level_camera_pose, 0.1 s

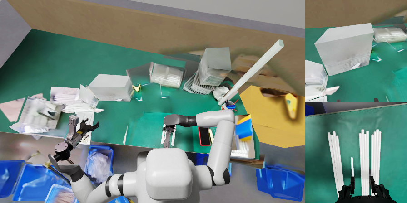R 99 1196 251, 0 100 0, -98 0 19, 31. L -408 942 261, 25 58 78, 95 0 -31, 71. Camera 1227, -2 92 39, 100 2 0
R525799313500600500402500519031 L398735315525558578595500469071

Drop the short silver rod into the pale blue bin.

R529800308500600500402500519013
